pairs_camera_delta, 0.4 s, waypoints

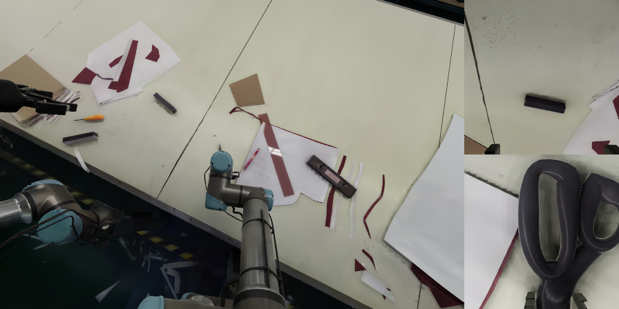R -36 120 911, -1 31 95, -100 7 -3, 33. L -500 -158 555, 22 -17 96, -90 -42 13, 88. Camera 920, 0 -31 -95

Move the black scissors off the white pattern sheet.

R: position x=+1 y=-13 z=-36 rotation rx=+0.6 ry=+0.0 rz=+0.0 grip=-30
